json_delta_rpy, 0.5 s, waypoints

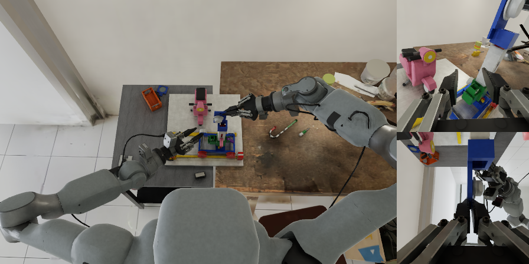R 478 -72 296, 3 87 -50, -100 3 0, 7. L 458 23 172, 62 -76 -19, -70 -64 31, 36. Camera -7 4 1229, 40 2 -91, 1 -100 -1

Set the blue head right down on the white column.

{"right": {"position": {"x": 0.8, "y": -2.3, "z": -9.6}, "rotation": {"roll": 0.1, "pitch": 0.0, "yaw": -0.2}, "grip": 0.00}, "left": {"position": {"x": 0.2, "y": -0.3, "z": -0.5}}}
